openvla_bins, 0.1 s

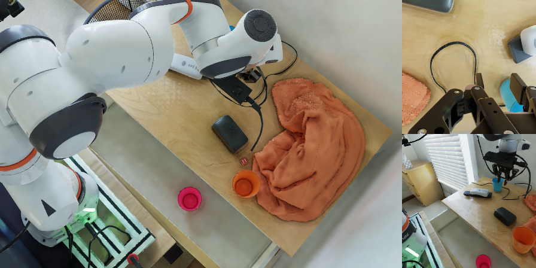R 87 -174 1221, -9 12 99, -76 -65 1, 40. Camera 1281, 0 -24 -97

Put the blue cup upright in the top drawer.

131 118 128 129 128 124 112
